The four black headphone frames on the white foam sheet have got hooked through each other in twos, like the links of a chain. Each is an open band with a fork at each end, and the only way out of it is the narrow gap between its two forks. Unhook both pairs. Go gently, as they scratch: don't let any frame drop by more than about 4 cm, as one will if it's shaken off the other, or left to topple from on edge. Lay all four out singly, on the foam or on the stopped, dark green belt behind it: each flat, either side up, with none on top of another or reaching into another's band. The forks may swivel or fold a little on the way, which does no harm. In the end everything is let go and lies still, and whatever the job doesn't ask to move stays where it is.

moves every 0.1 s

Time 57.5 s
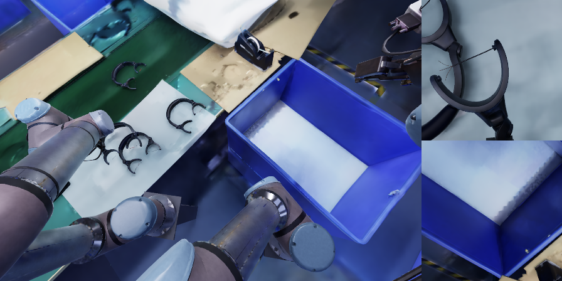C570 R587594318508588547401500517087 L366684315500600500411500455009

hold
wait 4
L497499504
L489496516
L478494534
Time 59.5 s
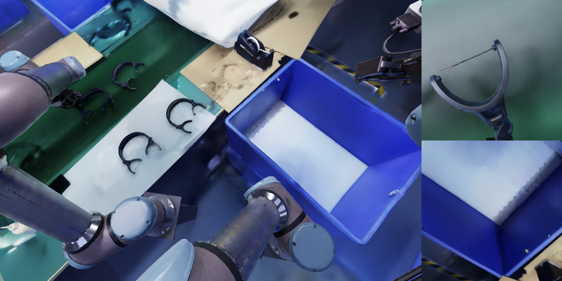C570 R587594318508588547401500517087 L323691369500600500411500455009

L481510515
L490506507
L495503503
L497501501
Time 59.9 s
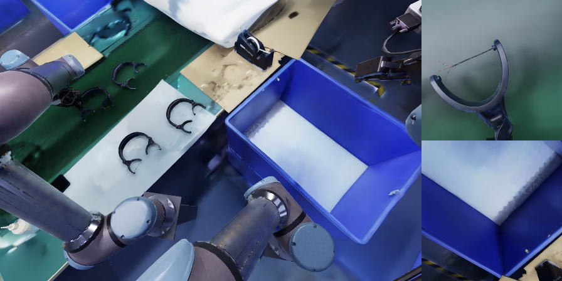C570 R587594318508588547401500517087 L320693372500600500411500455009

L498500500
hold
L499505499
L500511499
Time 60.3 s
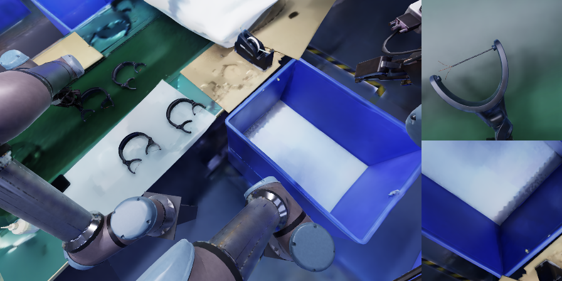C570 R587594318508588547401500517087 L320693372500600500411500455009

L500511499500500500532
L500509499500500500532
L501505499500500500532
L501501499500500500532
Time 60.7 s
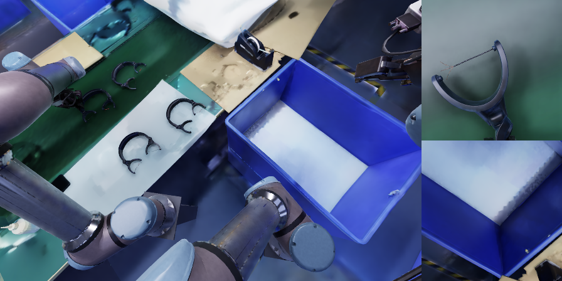C570 R587594318508588547401500517087 L319695372500600500411500455022

L501486499500500500528
L501473499500500500512
L501453499
L500436500
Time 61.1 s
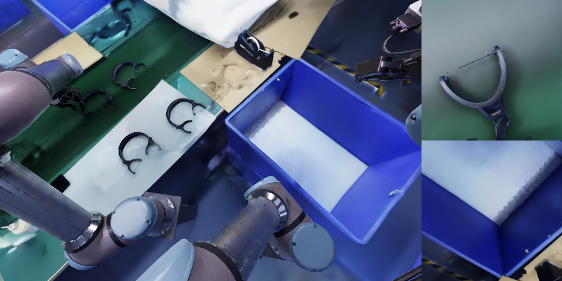C570 R587594318508588547401500517087 L320690372501600500411500455041

L501446500
L501460500
L501475500
L501486500
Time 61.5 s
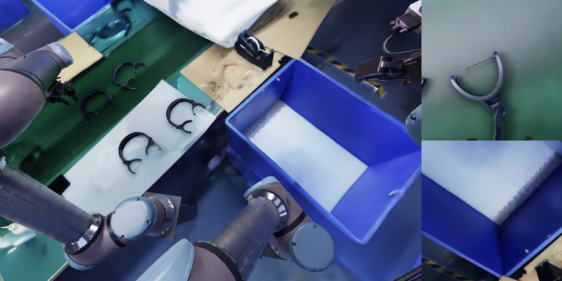C570 R587594318508588547401500517087 L320680372501600500411500455041

L501492500
L501496500
hold
hold
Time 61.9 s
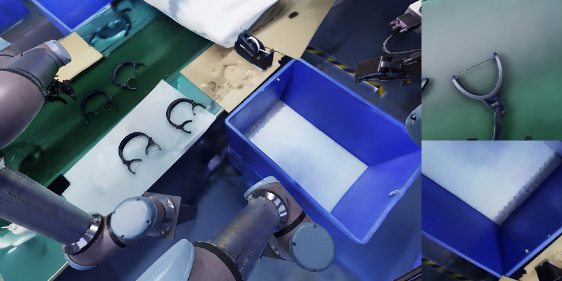C570 R587594318508588547401500517087 L320678372500600500411500455041

L500502501
L500503501
L500503500
L500503500
L500503500
L500503499
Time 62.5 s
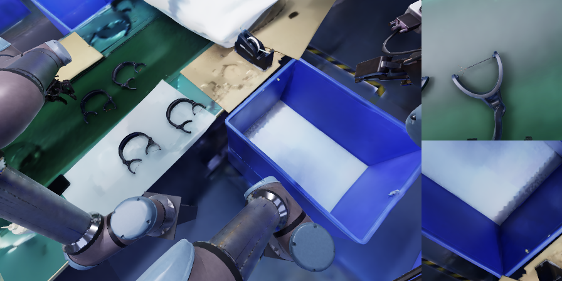C570 R587594318508588547401500517087 L320678372500600500411500455041

hold
hold
hold
hold
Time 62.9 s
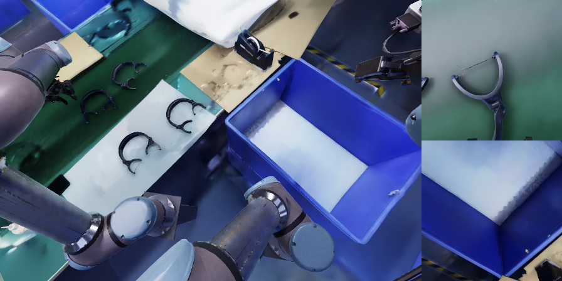C570 R587594318508588547401500517087 L320679372500600500411500455041

hold
hold
hold
hold
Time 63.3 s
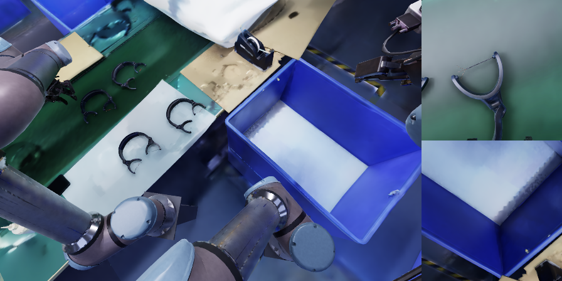C570 R587594318508588547401500517087 L320679372500600500411500455041

hold
hold
hold
hold
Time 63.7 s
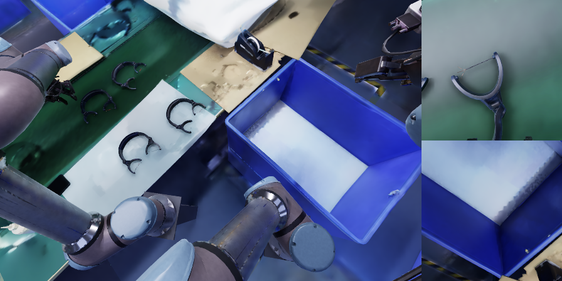C570 R587594318508588547401500517087 L320679372500600500411500455041

hold
hold
hold
hold
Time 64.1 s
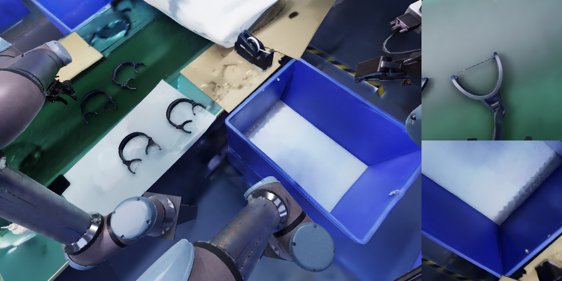C570 R587594318508588547401500517087 L320679372500600500411500455041

done
